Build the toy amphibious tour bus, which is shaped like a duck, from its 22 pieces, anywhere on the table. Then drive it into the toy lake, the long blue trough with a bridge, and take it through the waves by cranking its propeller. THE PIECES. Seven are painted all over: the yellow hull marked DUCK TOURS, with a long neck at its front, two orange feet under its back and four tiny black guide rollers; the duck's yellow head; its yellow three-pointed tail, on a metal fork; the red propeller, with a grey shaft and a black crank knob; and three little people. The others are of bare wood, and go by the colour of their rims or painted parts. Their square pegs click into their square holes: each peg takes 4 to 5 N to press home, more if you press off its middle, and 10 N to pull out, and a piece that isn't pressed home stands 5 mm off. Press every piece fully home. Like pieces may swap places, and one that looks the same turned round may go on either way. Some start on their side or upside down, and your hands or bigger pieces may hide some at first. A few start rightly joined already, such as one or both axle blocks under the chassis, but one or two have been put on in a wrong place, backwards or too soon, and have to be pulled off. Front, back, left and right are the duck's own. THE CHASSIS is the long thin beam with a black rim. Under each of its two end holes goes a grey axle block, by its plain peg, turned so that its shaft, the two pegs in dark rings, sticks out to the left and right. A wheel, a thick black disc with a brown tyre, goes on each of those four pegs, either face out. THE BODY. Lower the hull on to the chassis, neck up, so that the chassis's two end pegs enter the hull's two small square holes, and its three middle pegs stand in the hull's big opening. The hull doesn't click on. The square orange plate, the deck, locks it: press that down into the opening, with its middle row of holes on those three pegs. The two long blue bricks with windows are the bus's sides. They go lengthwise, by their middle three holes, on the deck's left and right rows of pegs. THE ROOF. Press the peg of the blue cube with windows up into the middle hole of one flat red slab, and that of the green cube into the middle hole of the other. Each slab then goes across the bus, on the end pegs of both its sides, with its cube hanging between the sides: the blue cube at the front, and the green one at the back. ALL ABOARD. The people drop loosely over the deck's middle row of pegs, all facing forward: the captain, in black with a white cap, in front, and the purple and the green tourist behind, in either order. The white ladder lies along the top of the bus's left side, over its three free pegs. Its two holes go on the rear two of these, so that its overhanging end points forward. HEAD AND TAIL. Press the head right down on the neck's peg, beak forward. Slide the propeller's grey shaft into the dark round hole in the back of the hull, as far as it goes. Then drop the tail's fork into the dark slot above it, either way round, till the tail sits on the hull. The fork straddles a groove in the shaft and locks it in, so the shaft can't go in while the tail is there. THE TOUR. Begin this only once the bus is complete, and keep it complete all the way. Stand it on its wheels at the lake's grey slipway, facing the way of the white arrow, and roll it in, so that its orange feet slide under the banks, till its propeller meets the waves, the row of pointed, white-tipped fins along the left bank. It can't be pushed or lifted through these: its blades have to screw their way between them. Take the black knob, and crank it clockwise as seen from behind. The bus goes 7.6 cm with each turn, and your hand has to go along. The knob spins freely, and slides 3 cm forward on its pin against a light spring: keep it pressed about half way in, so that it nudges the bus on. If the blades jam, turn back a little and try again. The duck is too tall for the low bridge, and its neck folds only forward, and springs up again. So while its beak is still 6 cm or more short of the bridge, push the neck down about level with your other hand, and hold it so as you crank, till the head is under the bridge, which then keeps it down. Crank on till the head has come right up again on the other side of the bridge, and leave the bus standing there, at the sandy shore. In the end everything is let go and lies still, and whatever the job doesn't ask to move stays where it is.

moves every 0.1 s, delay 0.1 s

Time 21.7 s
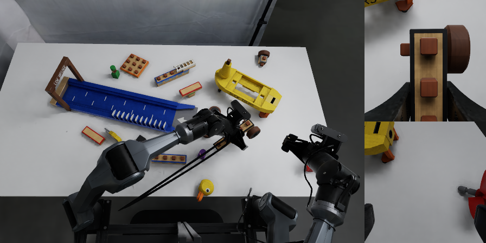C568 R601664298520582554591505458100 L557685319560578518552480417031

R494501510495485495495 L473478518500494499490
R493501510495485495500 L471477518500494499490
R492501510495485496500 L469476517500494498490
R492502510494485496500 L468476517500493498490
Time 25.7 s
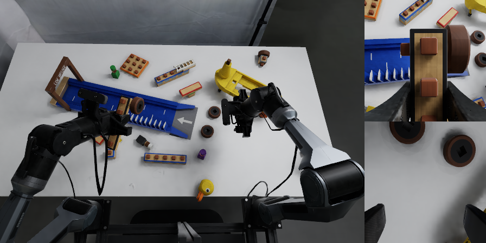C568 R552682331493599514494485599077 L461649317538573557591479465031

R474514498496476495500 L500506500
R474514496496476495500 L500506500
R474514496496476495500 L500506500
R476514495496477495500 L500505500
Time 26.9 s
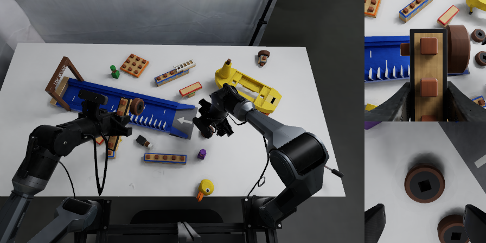C568 R532694328499600503438497578077 L461650317538573556592478466031

R495504496498493498500
R495503496499494498500
R498502496499496499500
R500501497
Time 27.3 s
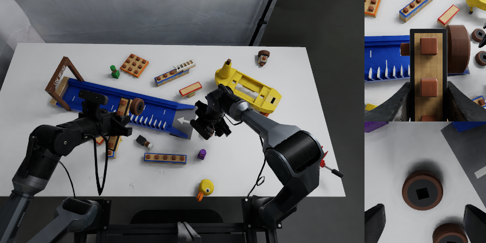C568 R530695328500600502433499574077 L461650317538573556592478466031

R501500498
R501500498
R501500498
R501500498
R501500498
R501500498
R501500498
R501500498
R501500498
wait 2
R501505498
R500510498500499500500
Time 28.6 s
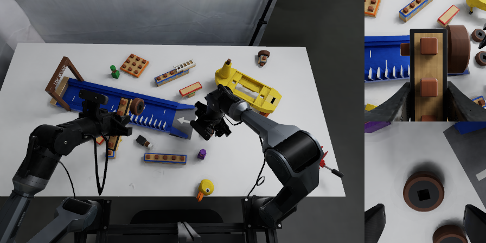C568 R530695327500600501432499573077 L461650317538573556592478466031

R499517499
R497523502501498501500
R497525503502497501500
R497524503502497501500
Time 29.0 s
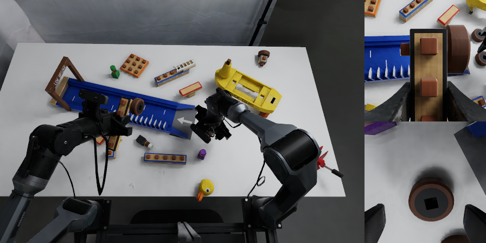C568 R531700325501600499431501572077 L461650317538573556592478466031

R497519504
R497515504
R497511504
R498508504
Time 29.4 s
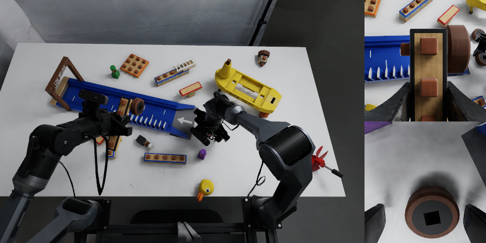C568 R530706325501600499430501571077 L461650317538573556592478466031

R498506504
R498504504
R498503503
R499502503
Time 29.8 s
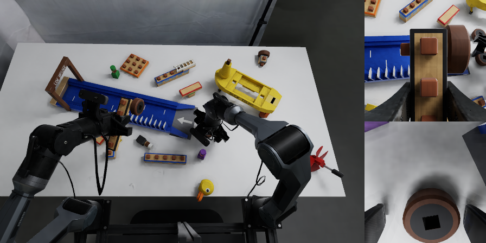C568 R530707325501600500430501571077 L461650317538573556592478466031

R499502503
R498502503
R498502504501500501460
R498502504501500501460
R499502504501500501460
R498502504502500501460
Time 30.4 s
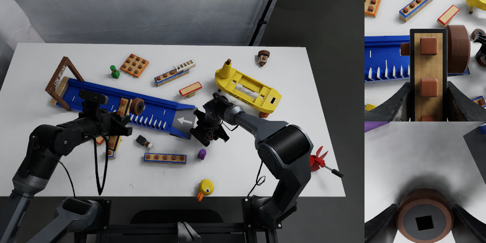C568 R530707325501600499430501571051 L461650317538573556592478466031

R498502504502500501460
R498502504501500501460
R498497504
R498492504
R498483504
R498474504
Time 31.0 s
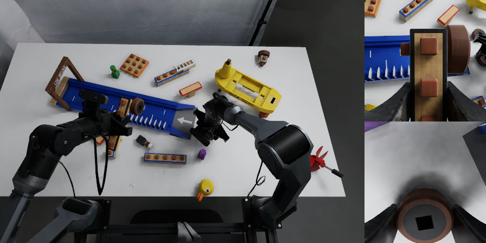C568 R530707325501600499429501571051 L461650317538573556592478466031

R498474503
R498479503
R498487503
R498492503
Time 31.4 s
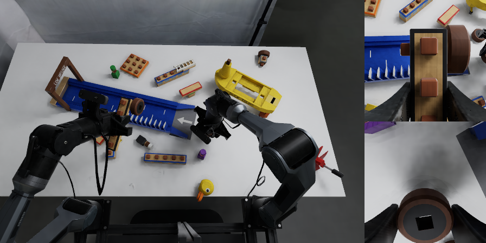C568 R530701325501600499429501571051 L461650317538573556592478466031

R498494504
R497494504
R498494504
R497494504
R497495504
R498495504
R497495504
R497495504
R498495504
R497495504
R497495504
R497495504
R497495504
R498495504
R498495503
R499497502
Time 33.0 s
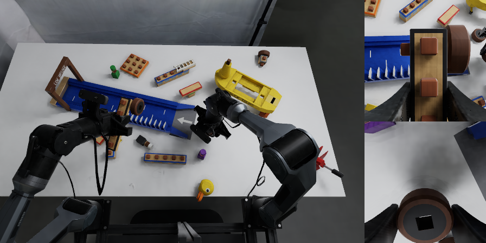C568 R530700326501600500429501571051 L461650317538573556592478466031

R499498502
R499498502
R499498502
R499498502
R499498502
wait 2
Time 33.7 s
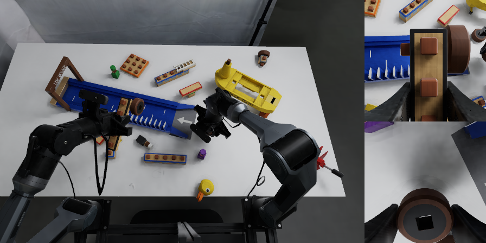C568 R530699326500600500429500571051 L461650317538573556592478466031

hold
R507495492498500501490 L500502501501502503490
R514491483496500502490 L499505501502504506490
R519488471493499503490 L498507502504506510490
R522486464491499504490 L498508502505509513490
R520486463490499505490 L497508502505509514490
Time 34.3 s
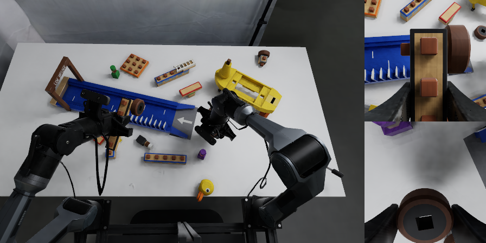C568 R534695321498600498428500569051 L461652317536574556591483463031

R516482463491500508490 L497508502505509514490
R512479463492502510490 L498508502506509514490
R510477462493503510490 L498508502506510514490
R503472467496506513490 L498507503507511516490
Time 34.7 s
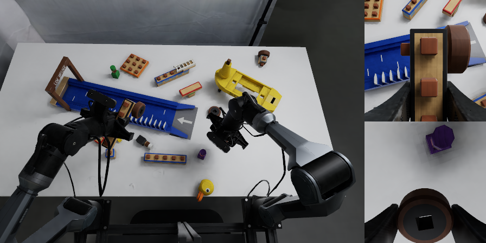C568 R539689312491599490428500569051 L460654318532576556589496455031

R498468472498508515490 L498507504508512517490
R496475480499507513490 L498505504507510514490
R492473489502508513490 L498504504507510514490
R488469496505508514490 L499504504507511515490
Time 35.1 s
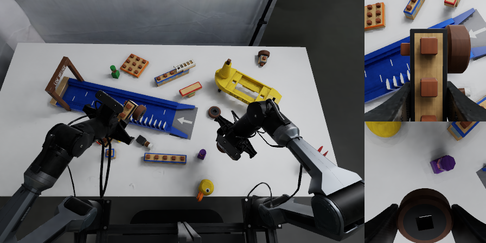C568 R539677303474596491434489574051 L459657319526577558582514445031

R489473499505507512490 L499503504506510514490
R488471501505508513490 L500502504507510514490
R486466504505510513490 L501502504508511514490
R487467506505510512490 L501502504507510513490
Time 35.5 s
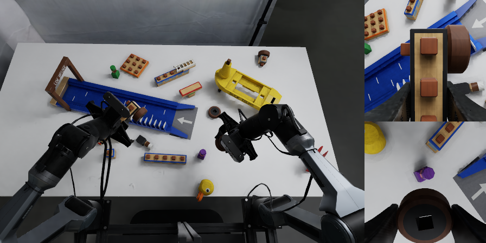C568 R536667303460592500442475577051 L459658319521577560573528438031

R486465506504512513490 L501501505507511513490
R486463507502513514490 L502501505508512514490
R487466506501513513490 L502500504507511513490
R486465507499514514490 L503500504508512514490
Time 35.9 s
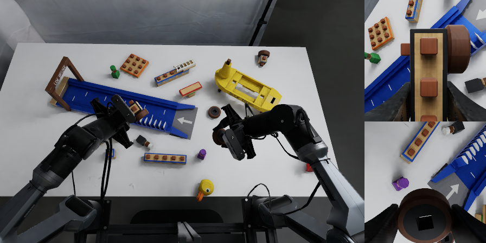C568 R532655305449585511455463581051 L460659321518575563561542432031

R486462507498515516490 L504499505508513515490
R489469506497513513490 L504499504507511512490
R488469505495514514490 L505498504508512513490
R488468505493515516490 L507498504510513515490
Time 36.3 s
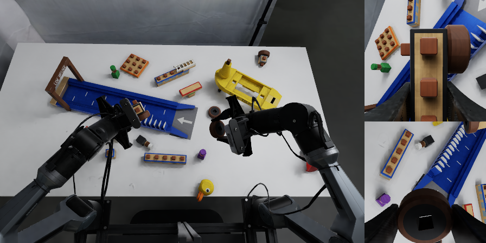C568 R529644307439577518471458586051 L461659322517573566546553429031

R488469506489517517490 L509497505511515517490
R488473507487517518490 L510497505511516518490
R490483507484517516490 L511496505511517518490
R492491508482516515490 L512495504512517518490
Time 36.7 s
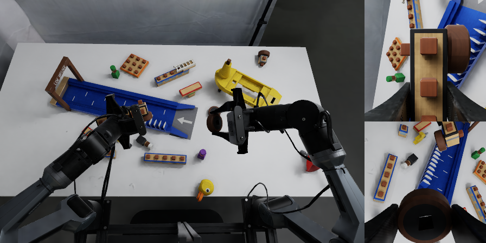C568 R526636308431569521493464593051 L464659323516570570524566429031

R495500509481515514490 L513495504512517517490
R497508511479515513490 L514494503512517517490
R499517511479514511490 L515494502512517517490
R501522512480513510490 L516494501513518517490
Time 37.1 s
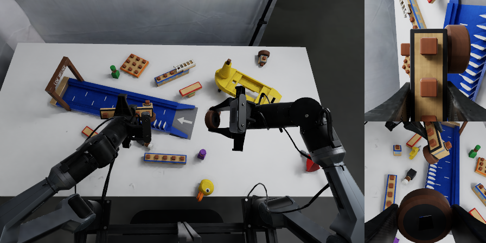C568 R525634309425563520509479597051 L467659324517565574502575434031

R501520511484511507490 L517494501513518516490
R502517511487510506490 L518493500513518516490
R501511509492508504490 L520493499513517516490
R501508508495506503490 L520493497513517516490
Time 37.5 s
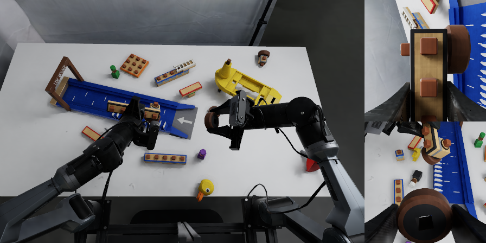C568 R525640311423561517520498598051 L473657324522558578474581447031

R500505507497504502490 L521493496513517516490
R500504507497504501490 L521493495514518516490
R500504507497503501490 L522493494514518516490
R500504507497503501490 L522493494514518515490
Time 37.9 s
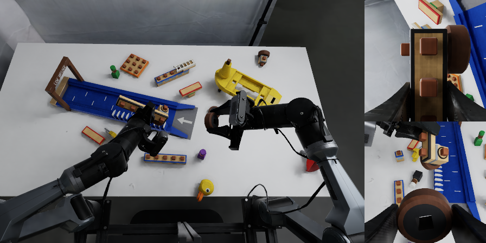C568 R525641311422561517521500598051 L480656323529553580452580464031

R500504507498503501490 L522493492514517515490
R501503507498503501490 L523494491514517515490
R500503507498503501490 L522494490514516514490
R500503507498503501490 L520494490513515512490
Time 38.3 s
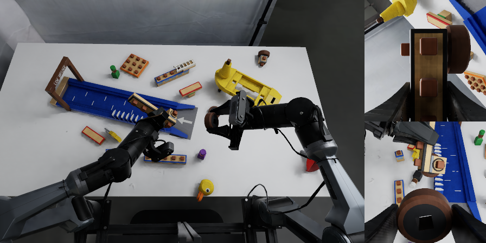C568 R525641311422561517521500598051 L486655321536548580437576483031

R500503507498503501490 L515495492511512510490
R500503507498503501490 L512495493510510509490
R500503507498503501490 L510496495509508507490
R500502506499503501490 L509496495508507507490
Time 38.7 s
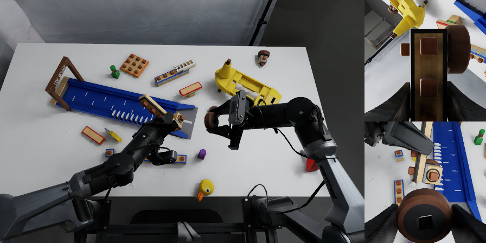C568 R525641312422561517522501598051 L493654319544544579428569502031

R501501504 L508496495507506506490
R501501502 L506496497506505505490
L506496497506505504490
L506496496506505505490
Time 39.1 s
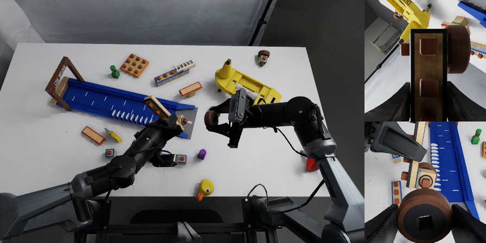C568 R525642313422560518524501597051 L495653317547542578425565510031

L505497497505504504490
L503497498504502503490
L501497500504501502490
L500497500503501502490
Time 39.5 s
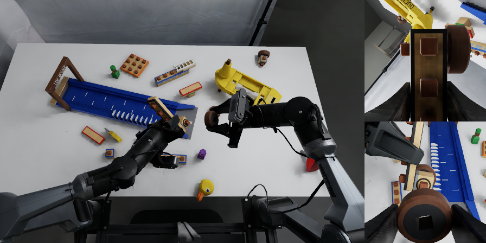C568 R526642313422560518524502597051 L497653316549542577424563514031

L499497501503500501490
L499497501503500501490
L499497501
L499496501
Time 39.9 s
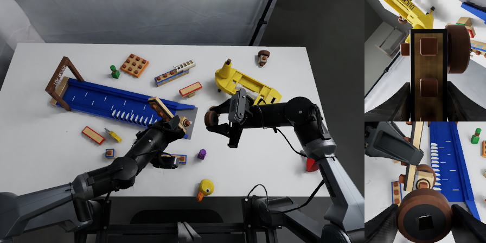C568 R526642313422560518524502597051 L497653316549541577423563515031

L499496501
L499497501
L499496501
L499497501
L499497501
L499496501
L499497501
L499497501
L499496501
L499497501
L499497501
L499496501
L499497501
L499497501
L499496501
L499497501
L499497501
L499497501
L499496501
L499497501
L499497500
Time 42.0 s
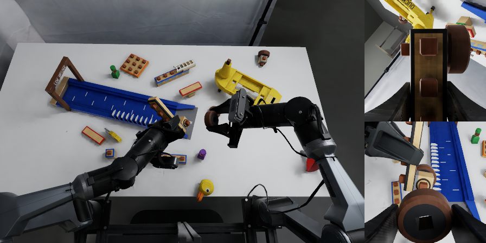C568 R526642313422560518524502597051 L497653316549541577423562516031

L500497500
L500497500
L500497500
L500497500
L500497500
L500497500
L499497501
L499498501
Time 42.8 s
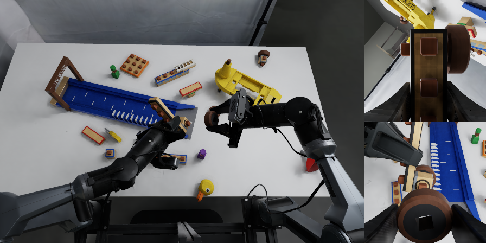C568 R526642313422560518524502597051 L497653316550541577423562517031

L499498501
L498498501
L498499501
L498499501
L498499501
L498499501
L498499501
L498499502
L498499502
L498499502
L498499502
L498499502
L498499501
L498499501
L498499501
L498499501
L498499501
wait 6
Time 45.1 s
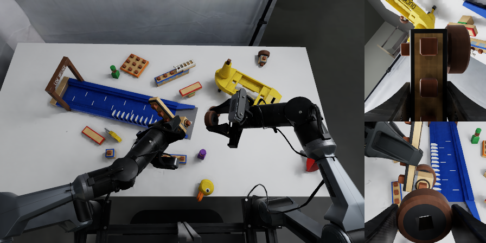C568 R526642313422560518524502597051 L497653316549540577423562517031

hold
R496503500498501501490
R492506500496502501490
R487511502493504502490
R483515503491506503490
R481516503490507504490
R482515503490507504490
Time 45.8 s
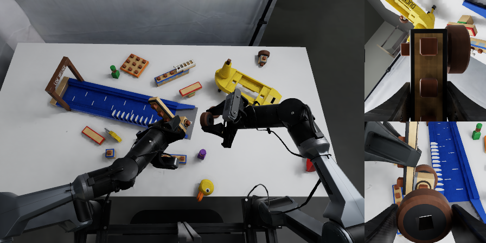C568 R522646313422560518529509595051 L497653316549540577423562517031

R485512503492506503490
R487510502493505502490
R489509502495503501490
R490508501496502501490
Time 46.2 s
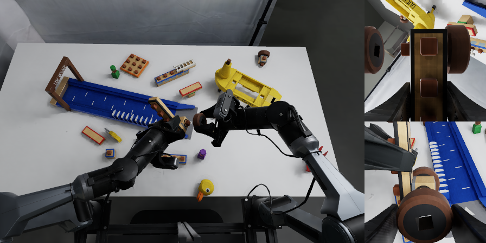C568 R518650314422560518535518592051 L497653316549540577423562517031

R491507501497502501490
R493505500497501501490
R493505500
R492506500
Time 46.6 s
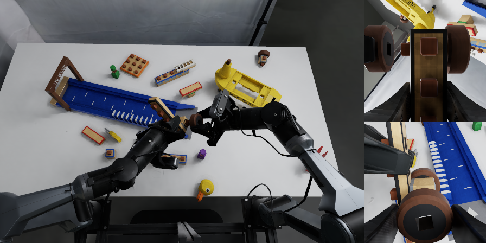C568 R516652315422559518537521591051 L497653316549540577423562517031

R493505500
R495503500
R497501499
R497501498
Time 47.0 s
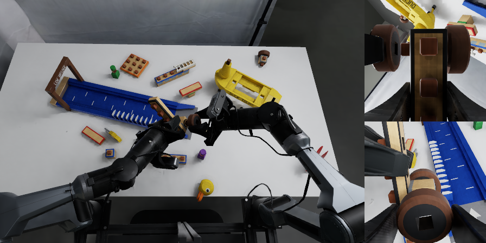C568 R514653315422559518537522590051 L497653316549540577423562517031

R497501498
R498501498
R498501499
R498501499
R498501499
R498500499
R498500499
R498500499
R498500499
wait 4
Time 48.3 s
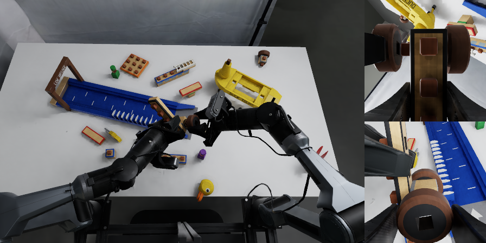C568 R514653315421560517537522590051 L497653316549540577423562517031

hold
R503498500500501500490
R505495500
R504496500
R502496499501501501490
R500497500
R498499500
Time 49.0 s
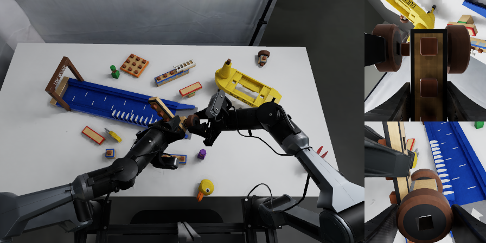C568 R514653315421559517537523590051 L497653316549540577423562517031

hold
hold
R501500498
R501500498
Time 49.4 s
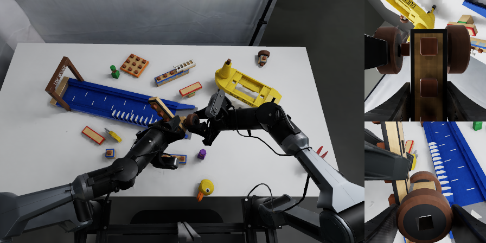C568 R513653315421559518538523590051 L497653316549540577423562517031

hold
R501498499
R501498499
R501498499
R501498499
R501498499
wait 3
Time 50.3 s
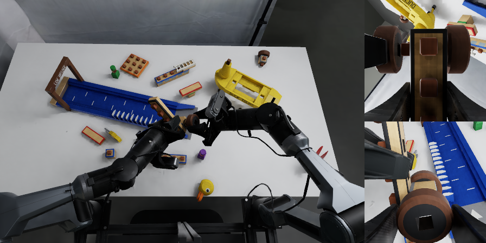C568 R513653315421559518538523590051 L497653316549540577423562517031

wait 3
R499501500
hold
R498502500
R498502501
R497503501
R496503502
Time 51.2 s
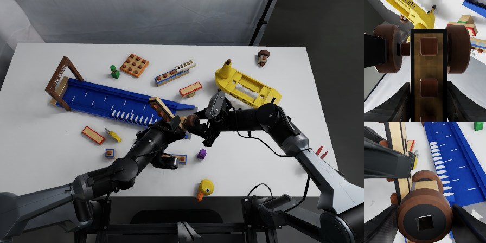C568 R513653315421559518538522590051 L497653316549540577423562517031

R496504502
R496504502
R496505503
R496506503
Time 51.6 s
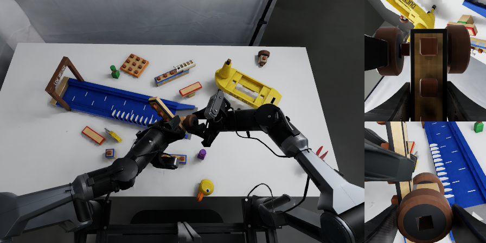C568 R512653315421558519538522590051 L497653316549540577423562517031

R496507503
R496507503
R497506502
R498506501 L502499499
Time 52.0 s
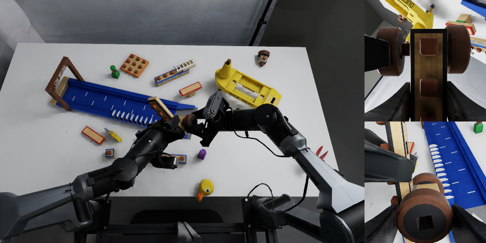C568 R512653315421558519538521590051 L497653316549540578423561517031

R498506501 L502499499
R498506501 L502499499
R498506501 L502499499
R498506501 L502499499
R498506501 L502499499
R499505501 L503499499
R499504500 L503498499
R499503500 L503498499
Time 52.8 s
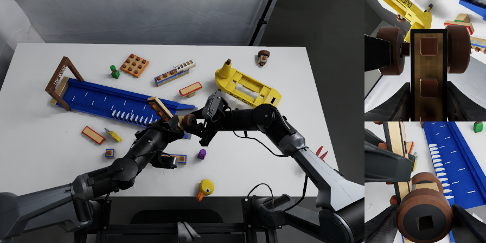C568 R511654316421558519538522590051 L496653316548541578422560516031

R499502499 L503498499
R500502499 L503498499
R500502499 L503498499
R500502499 L503497499
R500502499 L503498499
R500502499 L503498499
R500502499 L502498499
L503498499
L503498499
L503498499
L503498499
L503497499
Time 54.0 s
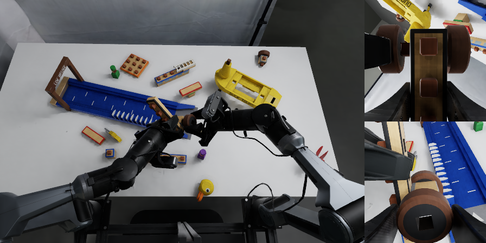C568 R511655316421558519538522590051 L496654317547541578422561516031

L503498499
L503498499
L503498499
L503498499
L503498499
R502499501 L503498499
R503499501500499499490 L503498499
R503499502 L503498499
R503499502 L503498499
R502499502 L503498499
R503498502
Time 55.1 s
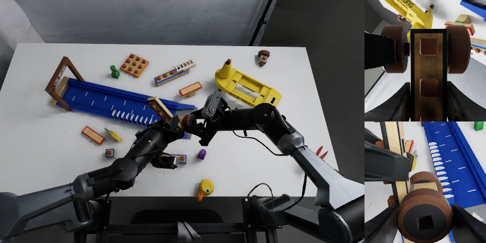C568 R511655316421559518538522590051 L497653316548541578423562516031

R503497504
R503498504
R503498504
R503497504
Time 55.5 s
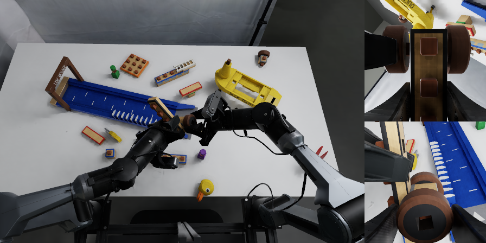C568 R511655316421559517537523590051 L497653316549541577423562516031

R501498502
R499499500
hold
hold
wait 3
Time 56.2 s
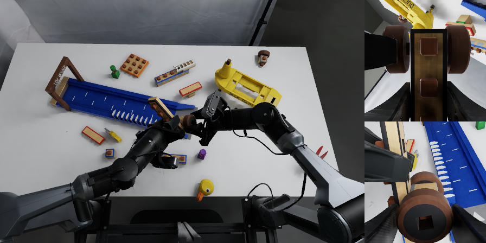C568 R511655316421559518537523590051 L497653316549541577423561516031

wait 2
R498503499 L505496497500503499490
R496507499499499500490 L510492493501505498490
R495508498 L513488491502507497490
R496508497498498500490 L516486489501508496490
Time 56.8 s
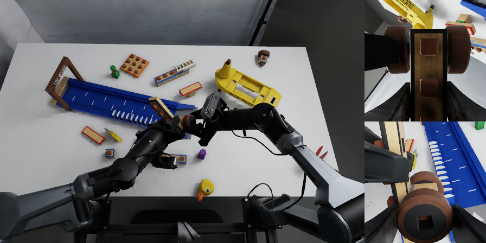C568 R511655316422559518537522590051 L497653316549540577422560518031

R497509498497498500490 L516486489501508496490
R496509497497498500490 L518485488501509495490
R496510497496499500490 L519484486501510494490
R496511497496499499490 L521482485501511494490
